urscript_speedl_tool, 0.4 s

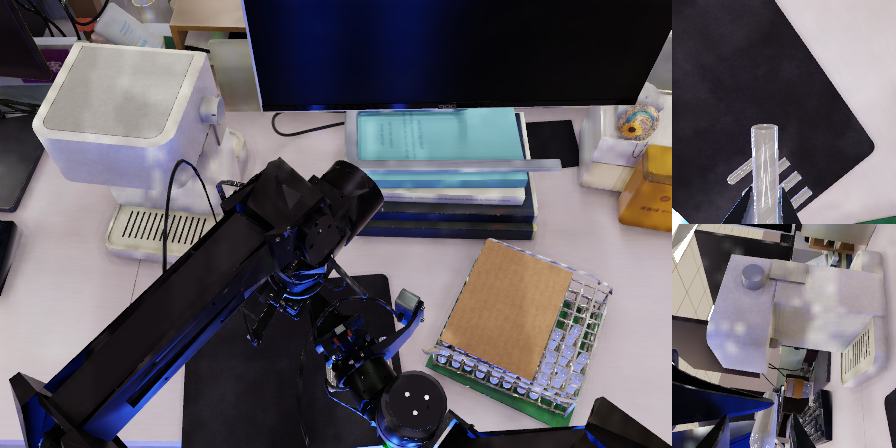R -50 695 342, -54 -6 84, 10 99 14, 28. L -75 688 359, -15 95 26, 54 -14 83, 10. Camera 866, -3 84 55, 100 4 0

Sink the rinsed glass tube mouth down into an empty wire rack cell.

speedl(in_tool([-0.002, 0.000, 0.001, 0.00, 0.00, 0.00]), a=5) # right
rq_move(242) # right
speedl(in_tool([0.000, 0.000, 0.000, 0.00, 0.00, 0.00]), a=5) # left
rq_move(240) # left
